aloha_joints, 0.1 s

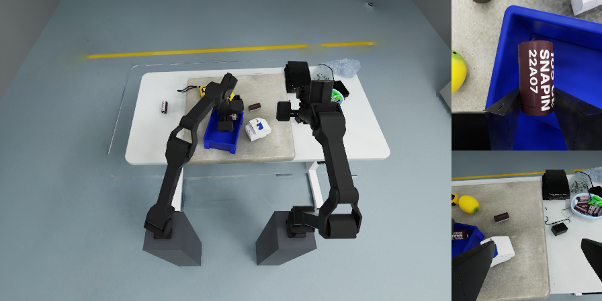R joints 0 70 76 -46 0 0, 354 -250 278, 77 0 -64, 0 -100 -1, 86. L joints -27 137 128 -62 0 61, 481 6 70, 28 -15 -95, -96 -6 -27, 26. Camera -192 8 920, 50 0 -86, -1 -100 -1
[-0.470, 2.393, 2.228, -1.087, 0.005, 1.061, 0.30, 0.001, 1.230, 1.327, -0.795, 0.000, 0.007, 1.00]

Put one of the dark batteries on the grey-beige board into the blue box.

[-0.470, 2.448, 2.280, -1.111, 0.012, 1.066, 0.18, 0.001, 1.230, 1.327, -0.795, 0.000, 0.007, 1.00]
